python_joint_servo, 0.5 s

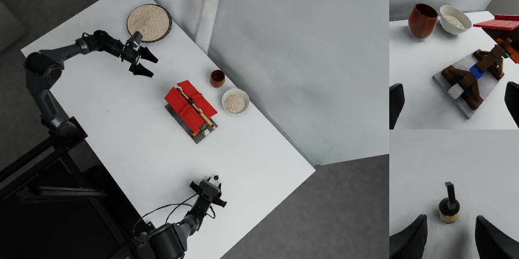R joints -12 108 -26 -37 -39 7, 356 -291 30, 72 25 -64, 33 -94 1, 46. L joints 18 113 -74 -74 64 90, 457 248 171, 46 -78 -43, -63 -63 45, 97. Camera 259 -277 1132, 16 20 -97, 77 -64 0
right.servo_j([-0.218, 1.881, -0.449, -0.642, -0.683, 0.114])
right.gripper.move(0.046)
left.servo_j([0.322, 1.972, -1.285, -1.293, 1.118, 1.568])
left.gripper.move(0.097)

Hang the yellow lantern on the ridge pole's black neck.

right.servo_j([-0.226, 1.946, -0.505, -0.715, -0.697, 0.132])
